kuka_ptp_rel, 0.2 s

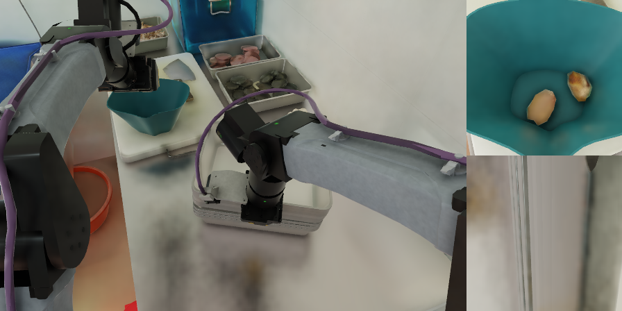R joints 36 115 93 -54 7 -48, 368 9 96, 27 4 -96, 95 -13 27, 12. L joints 3 124 122 -39 0 0, 594 266 232, 75 5 -66, 6 -100 0, 56. Camera 20 52 595, 70 1 -71, 1 -100 0

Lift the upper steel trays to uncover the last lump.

R: PTP_REL {A1 -0.01, A2 0.80, A3 3.32, A4 -1.53, A5 0.27, A6 -0.11}
R: GRIP(0.0)
L: GRIP(56.0)
